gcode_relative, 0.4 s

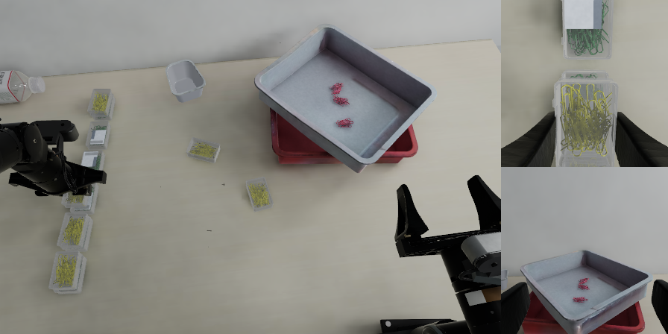R 189 -295 259, 100 3 3, 3 -100 0, 100. L 354 300 59, 16 -1 -99, -8 -100 -1, 42. Camera -3 -4 721, 49 -6 -87, -11 -99 1

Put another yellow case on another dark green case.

T2 G91 G1 X0.2 Y0.4 Z-10.0 A0.0 B0.0 C0.0 S0.0
